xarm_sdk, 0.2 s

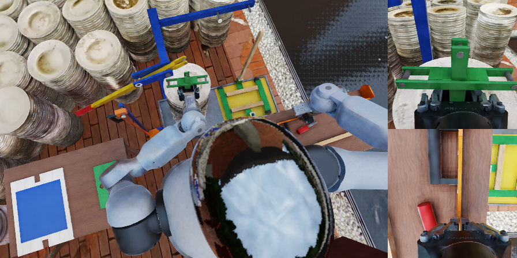R 186 -511 485, 0 -18 -98, 100 -1 0, 6. L 492 -38 512, 81 -12 -57, -15 -99 0, 56. Camera 50 58 1474, 22 -6 -97, -28 -96 0
right.set_servo_cartesian([186.0, -511.0, 484.8, -179.8, 10.2, 89.5])
right.set_gripper_position(50)
left.set_servo_cartesian([491.7, -37.9, 512.2, -179.8, -55.3, -8.9])
left.set_gripper_position(458)

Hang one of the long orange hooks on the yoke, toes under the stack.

right.set_servo_cartesian([185.6, -511.1, 486.4, -180.0, 10.3, 89.3])
right.set_gripper_position(0)
left.set_servo_cartesian([489.8, -38.6, 513.9, -180.0, -55.3, -8.9])
left.set_gripper_position(461)
